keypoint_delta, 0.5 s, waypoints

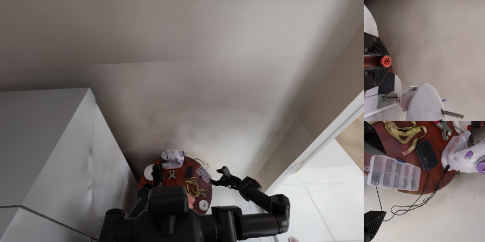R 217 1276 546, -54 65 53, 69 -2 73, 89. L -223 1260 632, -14 44 89, 99 1 15, 19. Camera 1346, -2 75 66, 100 2 0

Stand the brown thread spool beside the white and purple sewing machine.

R461537491502491529521495509 L472515552469499496507499500
